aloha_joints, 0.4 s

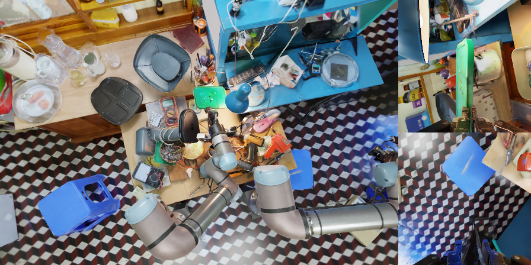R joints -7 -103 94 -89 -78 -37, 136 -710 397, 20 -16 -97, 84 53 8, 30. L joints 24 -81 123 -176 -32 243, 545 -71 296, 93 3 -37, -37 23 -90, 5. Camera 258 53 1395, 17 -4 -98, -25 -97 0
[0.423, -1.408, 2.146, -3.066, -0.553, 4.234, 0.05, -0.121, -1.791, 1.646, -1.559, -1.360, -0.647, 0.35]

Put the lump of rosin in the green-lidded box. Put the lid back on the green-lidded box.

[0.377, -1.242, 2.232, -3.216, -0.520, 4.027, 0.00, -0.131, -1.777, 1.629, -1.554, -1.354, -0.645, 0.36]
